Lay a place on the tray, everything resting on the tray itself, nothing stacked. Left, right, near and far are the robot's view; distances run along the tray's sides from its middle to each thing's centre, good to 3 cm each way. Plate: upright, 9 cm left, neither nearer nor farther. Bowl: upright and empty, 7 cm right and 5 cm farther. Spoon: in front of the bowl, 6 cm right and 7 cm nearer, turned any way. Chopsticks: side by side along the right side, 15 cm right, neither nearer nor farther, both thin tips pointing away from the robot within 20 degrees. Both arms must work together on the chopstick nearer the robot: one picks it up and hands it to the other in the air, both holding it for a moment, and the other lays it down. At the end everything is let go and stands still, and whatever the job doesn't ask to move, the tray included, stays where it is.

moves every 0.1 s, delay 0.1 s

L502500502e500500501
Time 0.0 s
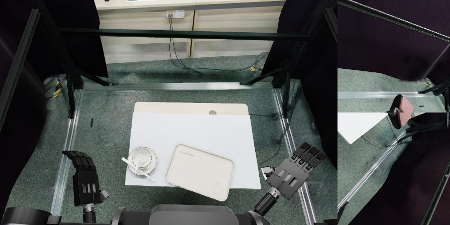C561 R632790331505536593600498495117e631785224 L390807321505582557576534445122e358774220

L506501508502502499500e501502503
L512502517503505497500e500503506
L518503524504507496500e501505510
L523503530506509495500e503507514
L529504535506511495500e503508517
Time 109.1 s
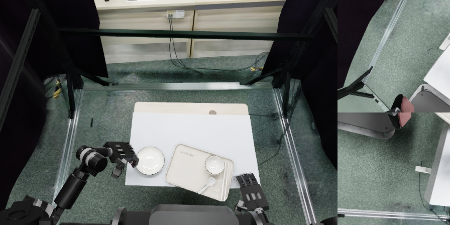C561 R598874310429564528565546560117e634777203 L425842347537563432515424437117e374780283

L489509517498520504500e503487534
L487506520498521503500e503485535
L486503523498520502500e504482535
L487500524499518501500e503481534
L488497523500517499500e503481530
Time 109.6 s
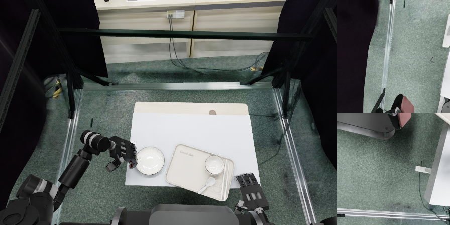C561 R598874310429564528565546560117e634777203 L418846358503562422495422438117e377772300

L489495522500515499500e503482526
L492494520500511499500e503484523
L494494516500508498500e502488516
L497496509500505499500e500493509
L499498503e499498502
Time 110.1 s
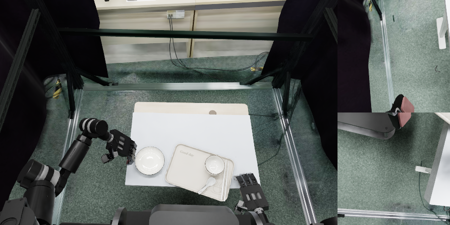C561 R598874310429564528565546560117e634777203 L414844368486562423480422441117e378764312

hold
hold
hold
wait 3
L502508500e503502499
L505523500e510503500
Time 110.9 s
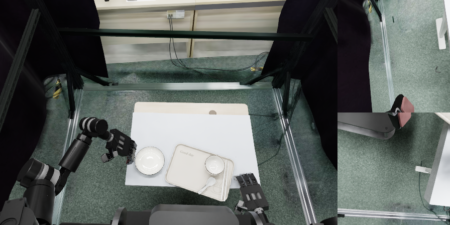C561 R598874310429564528565546560117e634777203 L414845368486562423479422441117e379764313

L505524499e512503500
L503510498e505502499
L501502499
hold
hold
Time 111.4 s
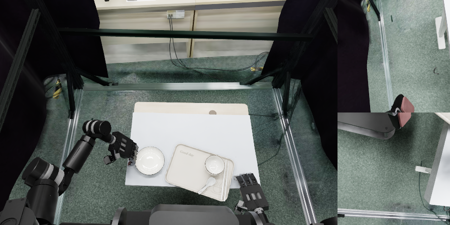C561 R598874310429564528565546560117e634777203 L415852368486562423479422441117e382764313

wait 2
L508499500e503501499
L521498498e509502500
L522498498e510503499
L510500499e505502499
L502501499
L500500500
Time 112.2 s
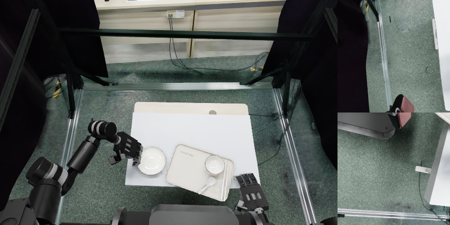C561 R598874310429564528565546560117e634777203 L422851367486562423479422441117e385765313

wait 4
L500501500
L500502500
L501502500
L501503499
L500503499
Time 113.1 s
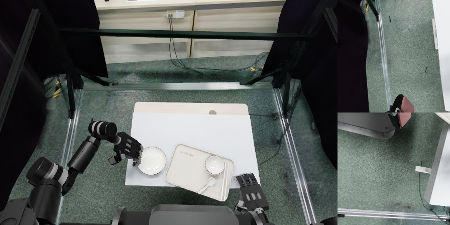C561 R598874310429564528565546560117e634777203 L422852367486562423479422441117e386765313

L500503500
L500502500
L500502500
L500503500
L501503500
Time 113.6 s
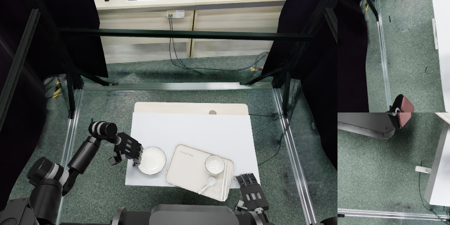C561 R598874310429564528565546560117e634777203 L422853367486562423479422441117e386765313

hold
L500501500
L500502500
L500502500
L500502500
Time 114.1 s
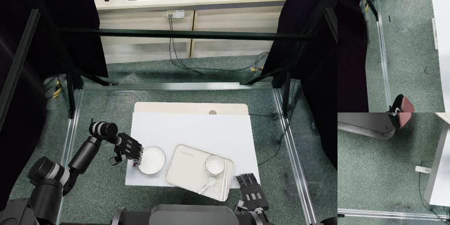C561 R598874310429564528565546560117e634777203 L423854367486562423479422441117e387765313

L500503500
L500503500
L501502500
L501502500
L500503500
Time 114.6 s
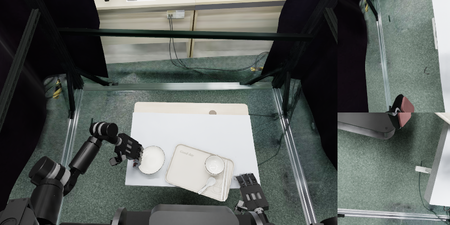C561 R598874310429564528565546560117e634777203 L423855367486562423479422441117e388765313

L500503500
L500502500
hold
hold
hold
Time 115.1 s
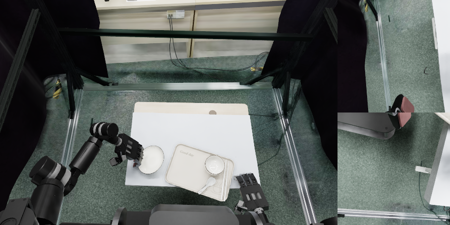C561 R598874310429564528565546560117e634777203 L423856367486562423479422441117e388765313

L500499500
L500498500
hold
L501499500
L502497499
L501498500
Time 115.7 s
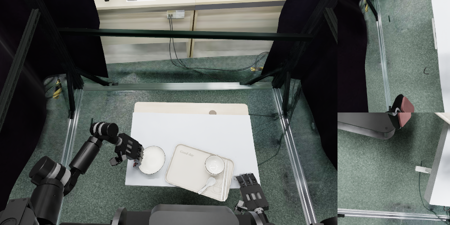C561 R598874310429564528565546560117e634777203 L423855367486562423479422441117e388765313

hold
hold
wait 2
L517502499500500498500e509501500
L548504496500500495500e525502501
L553504494499500494500e527501501
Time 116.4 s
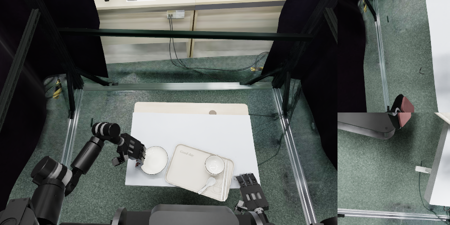C561 R598874310429564528565546560117e634777203 L430855366487563423477423441117e390765313

L525502496e513500501
L504500499
hold
hold
hold
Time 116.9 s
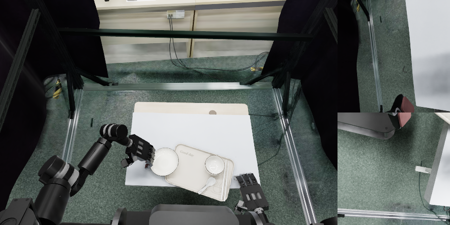C561 R598874310429564528565546560117e634777203 L440856365490562423474423442117e397765313

L517502499500500499500e510500500
L548505496500500495500e528498501
L553504494500500494500e530498500
L525501496e514499500
L504500499
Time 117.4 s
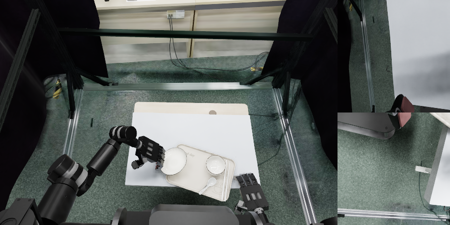C561 R598874310429564528565546560117e634777203 L455858362493563422470425442117e405765313

hold
hold
hold
L502499500
L503498500500500498500
L504498500
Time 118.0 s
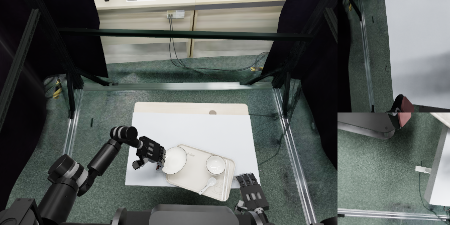C561 R598874310429564528565546560117e634777203 L456857362494563422469425442117e405765313

L503499500499500498500
L500497500499500494500
L498494500499500491500
L495494500499499490500
L494494500499499490500
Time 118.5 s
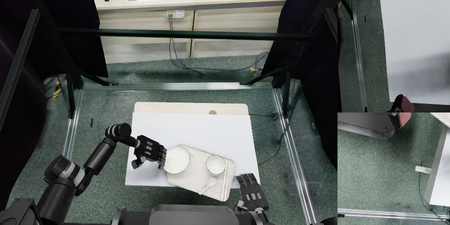C561 R598874310429564528565546560117e634777203 L456855362501562421460428443117e402765313

L496497500499500494500
hold
hold
hold
hold
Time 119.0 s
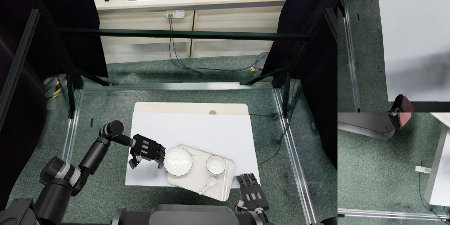C561 R598874310429564528565546560117e634777203 L455854362505560420455430444117e399765313

L506502500
L512503500500499500500
L512502500
L511503500500499500500
L513503500
L512502499500499500500
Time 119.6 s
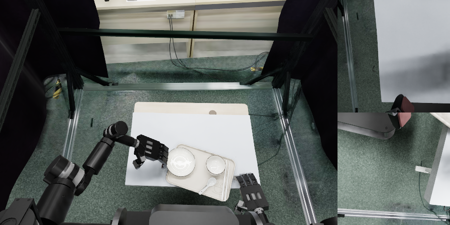C561 R598874310429564528565546560117e634777203 L461856362507560421456430443117e403765313

L512502500
L513503500500499500500
L512502500
L511503499500499500500
L513503500
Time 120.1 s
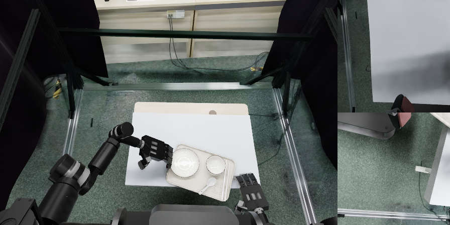C561 R598874310429564528565546560117e634777203 L468857362508561421458430442117e408764314

L511502500500499500500
R504495499 L506499500
R507490498 L501498499
R507492497 L500497500
R513476495e490488477 L490481501
